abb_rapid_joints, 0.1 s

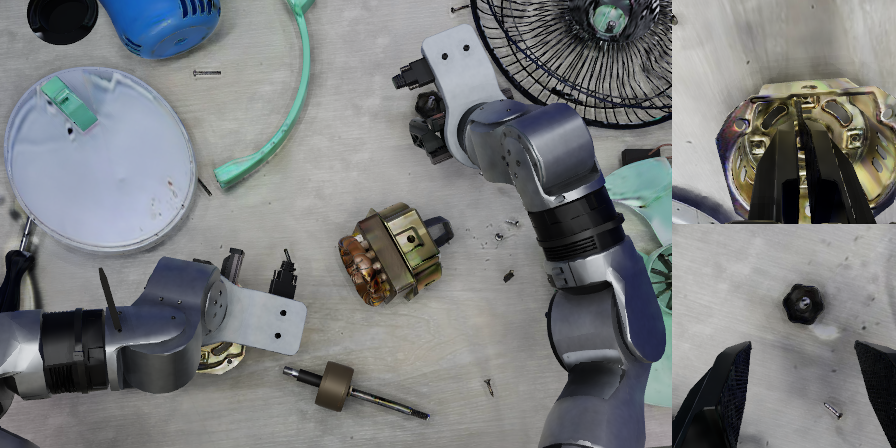R joints -62 -35 21 25 55 79 -7, 379 -148 66, 43 15 -89, 31 -95 -1, 56. L joints -75 49 -85 -31 -15 68 -52, 201 82 26, -4 -5 -100, -96 28 2, 3. Camera 134 -21 848, 19 -2 -98, -9 -100 0
T_ROB_R: MoveAbsJ [-61.6,-35.2,20.8,24.7,54.7,79.2,-7.3], vmax, fine, tool0;
T_ROB_R: g_MoveTo 56.0;
T_ROB_L: MoveAbsJ [-74.7,49.1,-85.1,-31.0,-15.0,67.8,-52.2], vmax, fine, tool0;
T_ROB_L: g_MoveTo 3.2;

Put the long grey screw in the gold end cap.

T_ROB_R: g_MoveTo 55.2;
T_ROB_L: MoveAbsJ [-74.7,49.1,-85.1,-31.0,-14.9,67.8,-52.2], vmax, fine, tool0;
T_ROB_L: g_MoveTo 0.0;
